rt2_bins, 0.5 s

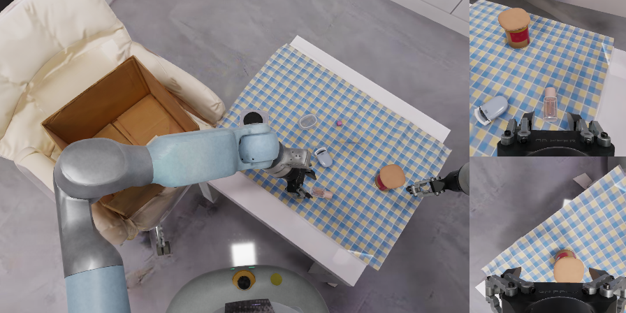R 324 -474 150, 17 2 -99, -18 98 -1, 103. L 362 -216 51, -20 -54 -82, -94 35 0, 51. Camera 171 18 1075, 28 -3 -96, -10 -99 0

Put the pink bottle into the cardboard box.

0 128 128 128 128 128 128 0 122 111 104 128 128 125 129
